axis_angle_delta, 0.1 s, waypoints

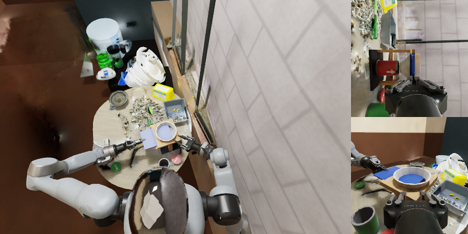R 388 -58 183, 52 76 -39, 83 -56 1, 37. L 389 155 166, 34 -94 0, 0 0 100, 5. Camera -13 -34 1281, 45 -1 -89, -2 -100 1

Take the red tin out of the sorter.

right position: -0.2 -0.1 -0.6; rotation: -0.32 0.93 -0.16 1.4; gripper: 3.6
left position: 0.5 -1.4 0.0; rotation: 0.33 -0.69 -0.65 0.6; gripper: 0.3
